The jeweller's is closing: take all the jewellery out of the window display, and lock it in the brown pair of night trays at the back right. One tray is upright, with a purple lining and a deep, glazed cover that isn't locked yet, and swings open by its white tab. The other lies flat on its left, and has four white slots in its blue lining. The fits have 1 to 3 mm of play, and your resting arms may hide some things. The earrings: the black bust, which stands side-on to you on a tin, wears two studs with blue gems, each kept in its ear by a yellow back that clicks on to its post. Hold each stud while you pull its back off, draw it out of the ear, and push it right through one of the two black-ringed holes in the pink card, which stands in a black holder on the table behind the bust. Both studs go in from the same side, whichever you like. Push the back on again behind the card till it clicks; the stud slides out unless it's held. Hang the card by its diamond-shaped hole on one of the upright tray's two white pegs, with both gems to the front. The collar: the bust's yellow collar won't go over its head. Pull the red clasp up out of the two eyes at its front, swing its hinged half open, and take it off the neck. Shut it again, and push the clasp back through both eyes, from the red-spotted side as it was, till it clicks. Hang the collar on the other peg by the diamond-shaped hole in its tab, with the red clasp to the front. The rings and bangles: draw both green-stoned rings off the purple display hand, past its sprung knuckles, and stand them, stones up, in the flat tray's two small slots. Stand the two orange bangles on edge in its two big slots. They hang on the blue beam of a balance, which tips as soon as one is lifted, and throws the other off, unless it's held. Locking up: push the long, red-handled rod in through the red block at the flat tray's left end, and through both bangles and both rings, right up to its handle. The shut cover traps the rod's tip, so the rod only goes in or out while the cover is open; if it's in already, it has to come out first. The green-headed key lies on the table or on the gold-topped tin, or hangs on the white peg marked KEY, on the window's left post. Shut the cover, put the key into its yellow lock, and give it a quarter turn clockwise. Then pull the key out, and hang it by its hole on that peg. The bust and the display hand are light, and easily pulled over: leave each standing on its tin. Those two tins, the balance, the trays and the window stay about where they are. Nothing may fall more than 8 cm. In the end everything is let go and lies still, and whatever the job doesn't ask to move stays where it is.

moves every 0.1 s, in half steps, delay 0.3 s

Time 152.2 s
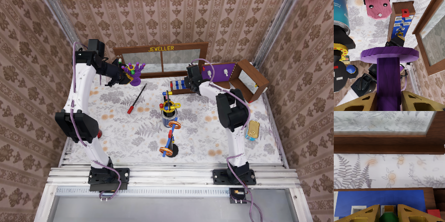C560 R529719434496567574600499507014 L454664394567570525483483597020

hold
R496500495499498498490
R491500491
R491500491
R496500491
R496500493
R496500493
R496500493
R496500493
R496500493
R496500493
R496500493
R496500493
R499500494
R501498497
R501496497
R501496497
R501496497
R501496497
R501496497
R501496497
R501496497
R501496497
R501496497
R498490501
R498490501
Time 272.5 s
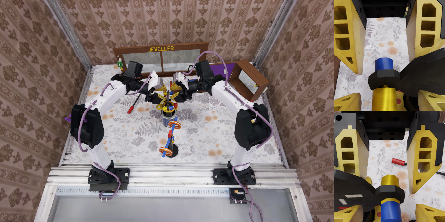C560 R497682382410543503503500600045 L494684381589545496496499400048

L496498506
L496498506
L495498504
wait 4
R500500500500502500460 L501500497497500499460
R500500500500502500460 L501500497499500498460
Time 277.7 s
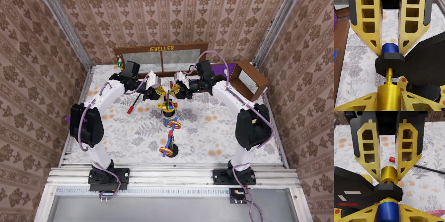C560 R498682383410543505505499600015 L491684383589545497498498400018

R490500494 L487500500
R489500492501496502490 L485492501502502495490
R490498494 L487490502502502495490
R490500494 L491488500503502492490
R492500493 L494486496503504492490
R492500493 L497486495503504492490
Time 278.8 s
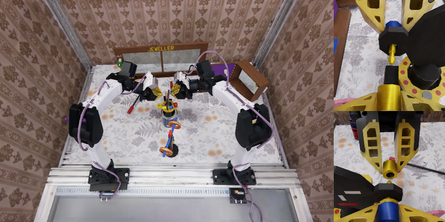C560 R498682383410543505505499600015 L486687384587549499500497400018

R492500493 L506482495502504490490
R492500493 L506480495502504490490
R492498493 L507480496502504490490
R493498495 L507480496502504490490
R494500496 L506480495502504490490
R496498495 L506480495502504490490
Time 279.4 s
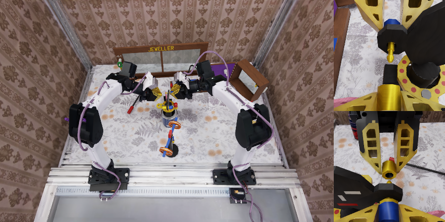C560 R498682383410543505505499600015 L486687383587550498500497400018

R496498495 L506480495502504490490
R496500495 L507480496502504490490
R496498495 L507480496502504490490
R496498495 L507482496502504490490
R496500495 L507482496502504490490
R496500495 L507480496502504490490
R496498495 L507480496502504490490
R496500495 L507480496502504490490
R496498495 L507482496502504490490
R496500495 L507480496502504490490
R496498495 L505482497502504490490
R496498495 L505484497503502492490
R496498495 L504484498503502492490
R496498495 L500478491503502492490
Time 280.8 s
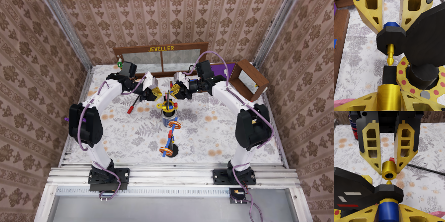C560 R498682383410543505505499600015 L486687383587549498499496400018

R496498495 L497468486503502492490
R496500495 L491446469502502490490
R496500495 L487428455502502490490
R496498497 L493412450499504489490
L499406449499504489490
L507404459497504490490
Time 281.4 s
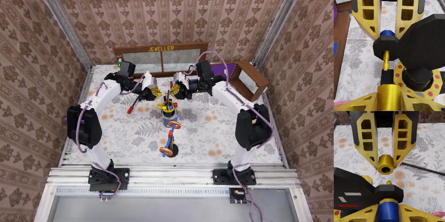C560 R497682383410543505505498600015 L485683381588547499499498400018

L511400463497504490490
L530416470497504490490
L550436471496504491490
L570462475495504494490
L574474488497502495490
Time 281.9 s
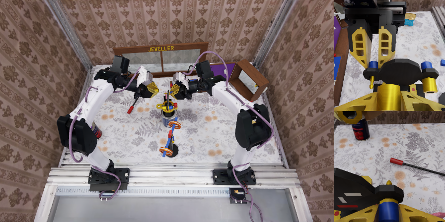C560 R497682382410543505505498600015 L484667375590544500499502400018

L560476504504498494490
L548488516506496495490
L542500522509494496490
L542508522507496496490
L536514518505496497490
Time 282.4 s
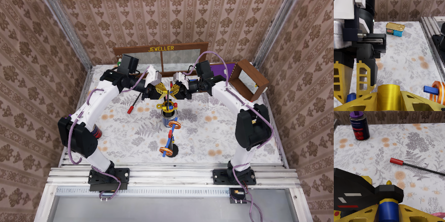C560 R497682382410543505505499600015 L495662369590542494495496400018

L528518520504496498490
L523524520
L520526517
L521528516
L519520515
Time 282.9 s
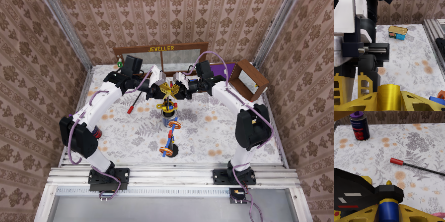C560 R497682382410543505505499600015 L498663370591541495496497400018

L519516515506498499490
L518516514506498499490
L518516514
L515512513
L515506513505498497490
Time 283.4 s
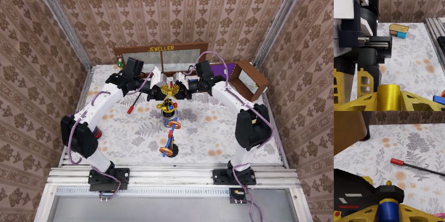C560 R497681382410543504504499600015 L499666370591542496497497400018

L515506513
L515506513
L515504513
L514504511
L514504511
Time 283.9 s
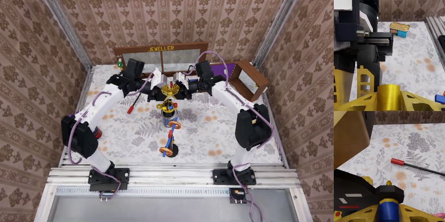C560 R497681382410543504504499600015 L499667370591542496497497400018

L514506511
L514504511
L514504511
L514504511
L514504511
L514504511
L512506510
L509506509
L505508506
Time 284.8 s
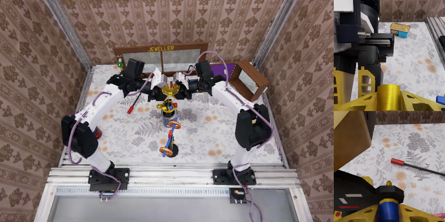C560 R497681382410543504504499600015 L500667371591541497497498400018

L504508505
L504508505
L504508505
L503506505
L503506505
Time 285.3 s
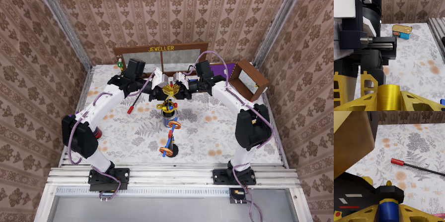C560 R497681382410543504504499600015 L501667371591541498498500400018

L503506505
L502506504
L503508505
L502506504
L502506504
L502506504
L502506504
L502506504
L502506504
L502504504
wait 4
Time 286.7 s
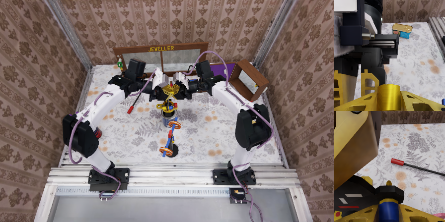C560 R497681382410543504504499600015 L501668372591541498498499400018

L500500500
L500502500
L500510500
L500516500
L496528497495500507490
L494530496494498510490
L494528496492498511490
L491532495490496512490
L488538495489496514490
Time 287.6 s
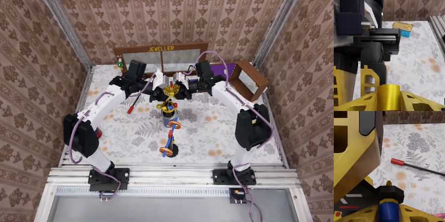C560 R497681382410543504504499600015 L501670372591542498498499400018

L488544495486496516490
L486550494485494519490
L486550494485494519490
L485556492483494520490
L484560490481494520490
L485560492481494520490
L485560492481494520490
L485558492481494520490
L485558492481494520490
L485558492481494520490
L485558492481494520490
L485558492481494520490
L485558492481494520490
R505500502 L485558492481494520490
R508500503 L485558492481494520490
R515502504 L485558492481494520490
R519502502498498501490 L485558492481494520490
R522502500 L485558492481494520490
R529502499 L485558492481494520490
R530502497496498502490 L485558492481494520490
R530504497 L485558492481494520490
R530504497 L485558492481494520490
R531504496498498501490 L485558492481494520490
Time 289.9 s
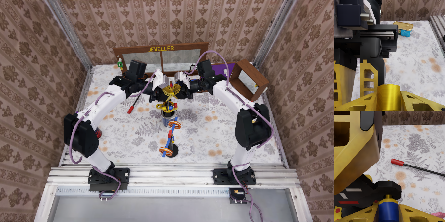C560 R499681383409541503503499600015 L501670372591542498498499400018

R531504496 L485558492481494520490
R531504496 L485558492481494520490
R527504496496500500490 L485558492481494520490
R523504493 L485558492481494520490
R517504494 L485558492481494520490
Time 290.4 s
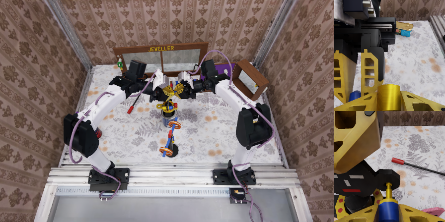C560 R502681383408540502502499600015 L501670372591542498498499400018

R514504493 L485558492481494520490
R513504494 L485556492483494520490
R513504494 L485558492481494520490
R513504494 L485558492481494520490
R513506494 L485558492481494520490
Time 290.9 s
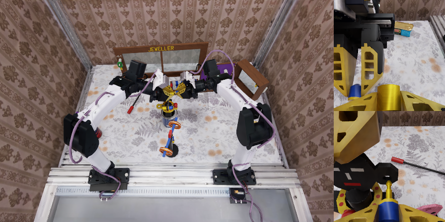C560 R504681383408539502502499600015 L501670372591542498498499400018

R513504494 L485558492481494520490
R513504494 L485556492481494520490
R513504494 L485558492481494520490
R513504494 L485558492481494520490
R513504494 L485558492481494520490
R511504495 L485558492483494520490
R507502496 L485558492481494520490
R503500496 L485558492481494520490
L485558492481494520490
L485558492481494520490
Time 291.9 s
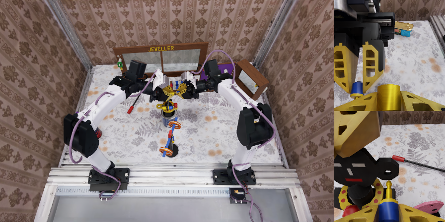C560 R505682383408540502502500600015 L501670372591542498498499400018

L485556492481494520490
R508498498 L487548491484496517490
R514498497 L488540493486496516490
R528512506507500501490 L493520495491498509490
R537526515512498501490 L496500495495500504490
R538548528520496499490 L492484497498500501490
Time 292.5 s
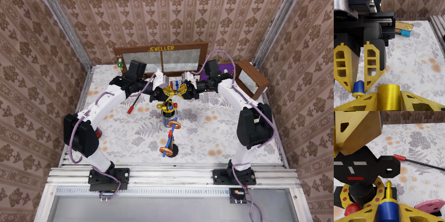C560 R506682382408540501502501600015 L501670372591542498498499400018

R533574535522496500490 L487470500500500500490
R525584537523494497490 L482460500502502499490
R518590540529494499490 L468450502
R512584547535494498490 L453444505505502496490
R510578542533494499490 L448450503502502495490
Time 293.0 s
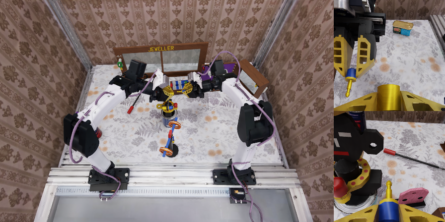C560 R513687388408539505502492600015 L501670372590543498498498400018

R499576543533494499490 L446480509499504494490
R490576543534496501490 L449504514498508492490
R483574542533496499490 L450518520500508491490
R473576540531496500490 L452530524500508491490
R466572544533496499490 L453536523500508491490
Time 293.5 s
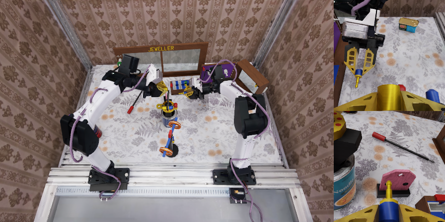C560 R515701396408539509499475597015 L493667376589545502502500400018

R458574541532498498490 L453540523499508489490
R453576541532498498490 L458546523499508489490
R452576543533500495490 L462548523499506489490
R455574544531502496490 L469544522499506489490
R464558540529504495490 L477544527501506488490
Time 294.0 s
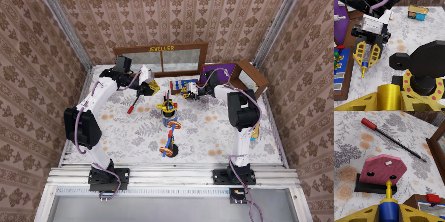C560 R511713404407535512496459591015 L483678386589546503504500400018

R470536539527506496490 L483546533505506487490
R476518537525506497490 L487544533506506486490
R482508531521506498490 L494546534506504486490
R486510522514506497490 L500546536508504485490
R490512516510506497490 L504546536508504485490
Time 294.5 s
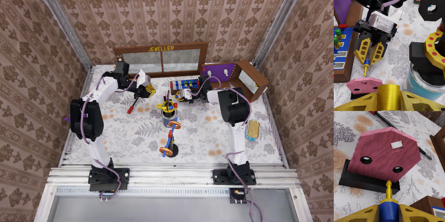C560 R504725408407534514494449586015 L477693393588547502504497400018

R491512513507506496490 L508550539508504485490
R490512512505506496490 L511550537508502485490
R492514511503506496490 L514550538506502486490
R492514511503506496490 L515546535506502486490
R492514511503504496490 L514538533505502487490
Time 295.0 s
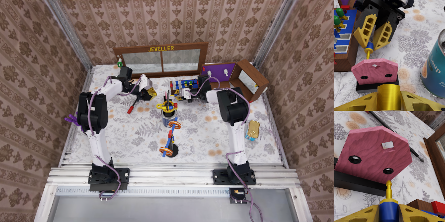C560 R503724410407533516495444582015 L478711400588547503504498400018

R492514511503504496490 L511524530505502487490
R491514509503506496490 L510508529505502487490
R492516506503506496490 L511498526506502486490
R492518506502504495490 L511486526507502488490
R494518505502504495490 L509482522507502488490
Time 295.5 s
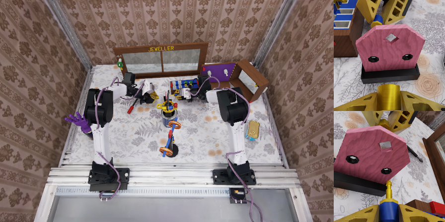C560 R503724410407532517495443582015 L479724405588547503506497400018

R494518505502506495490 L510480520505502488490
R494518505500506496490 L509484518505504488490
R494518505500506496490 L509486518504504489490
R494518505500506496490 L509488518504504489490
R494518505500506496490 L510484515504504489490
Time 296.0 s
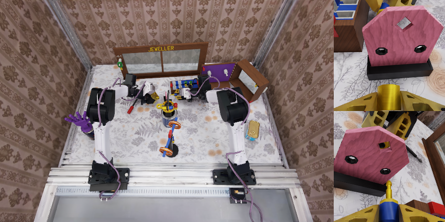C560 R503724411407532517495443582015 L479728407589546505506498400018

R493518504500504496490 L509480513504504489490
R494518505500504496490 L508474512505504488490
R494518505500506496490 L509472509505504488490
R494518505500506496490 L508470507504504489490
R494518505500504496490 L507472505503504487490
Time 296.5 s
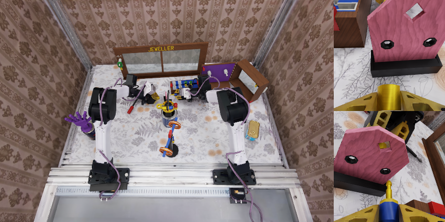C560 R503724411407532517495443582015 L479731409589546505506498400018

R494518505500504496490 L507472505501504488490
R493518504500506496490 L507472505501504488490
R494518505500506496490 L507472505501504488490
R493518504500506496490 L507472505501504488490
R493518504500504496490 L507472505501504488490
R494520505500506496490 L507472505501504488490
R493518504500506496490 L507472505501504488490
R493518504500506496490 L506476504502504490490
R494518505500506496490 L504482500500502491490
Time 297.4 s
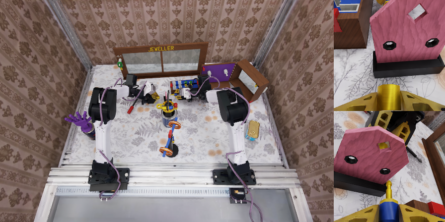C560 R503724411407532517495443582015 L479731409589546505506499400018

R494518505500506496490 L501490497
R493518504500504496490 L499494498
R493518504500504496490 L499496498
R494518505500506496490 L499496498
R493518504500506496490 L498498496
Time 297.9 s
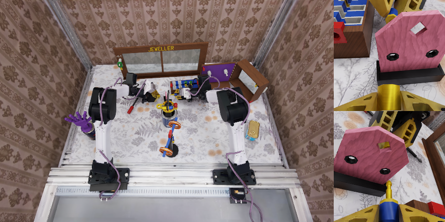C560 R503724411407532517495443582015 L480728410591542505505500400018

R493518504500504496490 L498498496
R493520504500506496490 L498498496
R493518504500506496490 L498498496
R494518505500506496490 L498498496
R494518505500506496490 L498498496
R493518504500504496490 L498498496
R493518504500504496490 L498498496
R494518505500506496490 L498498496
R493518504500506496490 L498498496
R493518504500506496490 L498500496
R494518505500506496490 L500500496
R493518504500504496490 L500500496
R493520504500504496490 L500502496
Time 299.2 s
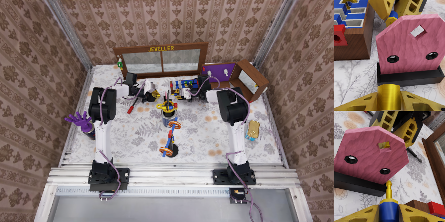C560 R503724411407532517495443582015 L481727410591541505505500400018

R493518504500506496490 L498502496
R493518504500506496490 L498502496
R493518504500504496490 L498502496
R493518504500504496490 L498502496
R494518505500506496490 L498502496
R493518504500506496490 L500502496
R493518504500506496490 L500502496
R493518504500504496490 L500502496
R493518504500504496490 L498502496
R493518504500506496490 L498502496
R493518504500506496490
R494518505500506496490
R493518504500504496490
R493518504500504496490
R493518504500506496490
R493518504500504496490
R494518505500506496490
R493518504500506496490
R493518504500506496490
R493518504500506496490
R493518504500506496490
R493518504500504496490
R495518503
R497516504
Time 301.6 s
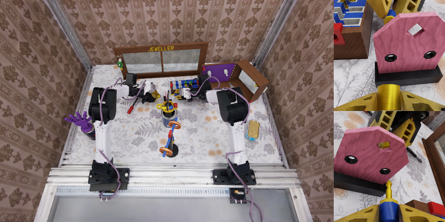C560 R503724411407532517495443582015 L481728410591541504505499400018

R500512504
R500510504
R499508503
R499508503
R500506504
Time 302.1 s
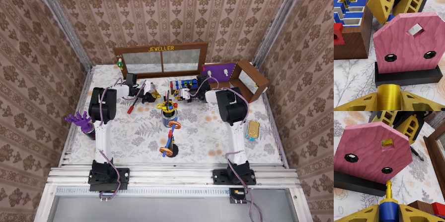C560 R502726411408534518495443582015 L481728410591541504505499400018

R499508503
R499508503
R499506503
R499506503
R499508503
R499506503
R499506503
R499508503
R499508503
R499508503
R499506503
R499506503
R499506503
R499506503
R499506503
R499506503
R499504503
R499504503
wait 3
R496502500 L506498499499500503490
R494502501 L510498497
R490502498499502498490 L517500498498498505490
R487502500 L523500497498498510490
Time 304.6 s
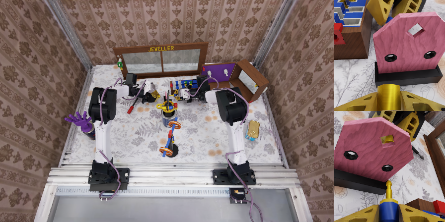C560 R502726411408534518495443582015 L481728410591541504505499400018

R488502499 L530502497499496512490
R491502500 L529502499500496513490
R496502502 L518502505501494511490
L515504508503494510490
L514504511503494510490
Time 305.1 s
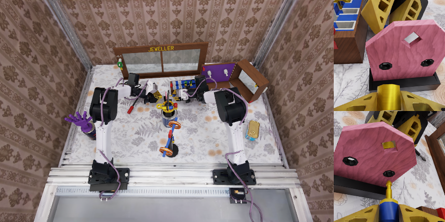C560 R500726411408535518495443582015 L484728408590543503504497400018

L514502511504494507490
L516500510504496507490
L515498513505496506490
L513498514504496505490
L513496514506496504490
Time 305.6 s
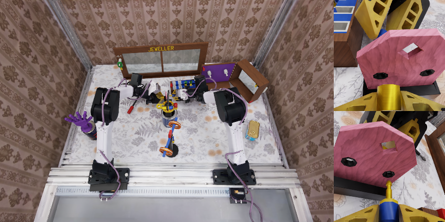C560 R500727411408535519495443582015 L487729408589546503506495400018

L510496515506496504490
L507496514508498503490
L507496514508498503490
L506496513506498504490
L504496513508498503490
